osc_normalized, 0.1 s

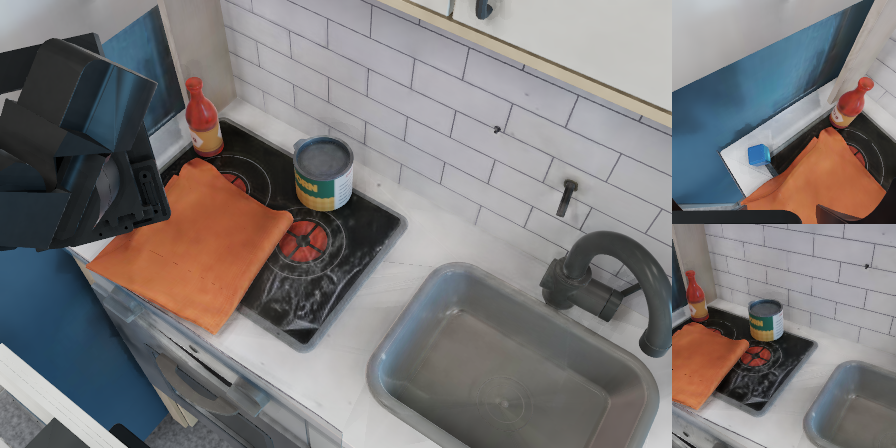R 277 89 159, 47 58 -67, 80 -60 3, 59. Camera 113 -278 638, 46 33 -82, 58 -81 0

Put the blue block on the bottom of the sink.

[0.000, 0.000, 0.000, 0.001, -0.003, -0.002, -0.60]
